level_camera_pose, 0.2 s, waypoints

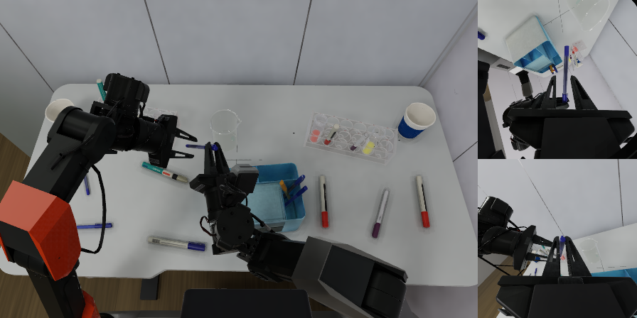R -58 585 319, -18 -14 97, 85 48 23, 9. L -104 622 343, 64 74 19, 21 -41 89, 26. Camera 853, -1 89 45, 100 1 0
R486646330482486597585548523009 L474655336564574519521459589026

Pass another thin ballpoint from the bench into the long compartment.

R487645329480488597586546524000 L466655334559578521520461590026
